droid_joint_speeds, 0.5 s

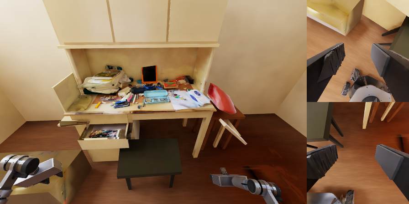R joints 118 -91 -58 -79 10 53 -9, 615 -399 -186, 51 1 -86, 0 -100 -1, 72. L joints 54 89 -109 -100 2 96 -36, 568 527 -78, 26 8 -96, 50 -87 6, 52. Base. Camera 252 -2 627, 82 0 -57, 0 -100 0

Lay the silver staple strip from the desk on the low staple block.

[0.00, 0.00, 0.00, 0.00, 0.00, 0.00, 0.00, 0.00, -0.58, -0.38, -0.21, 0.12, -0.15, 0.85, -0.35, 0.42, 0.000, 0.000, 0.000]
